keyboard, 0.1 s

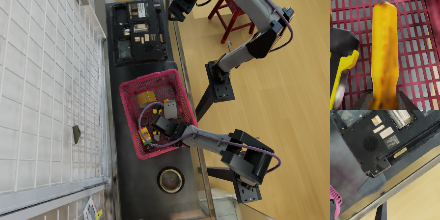R 43 618 570, -43 88 21, 46 1 89, 89. L 17 893 218, -10 81 58, 99 1 16, 19. Camera 928, 0 96 27, 100 0 0

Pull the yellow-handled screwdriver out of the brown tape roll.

L> z13
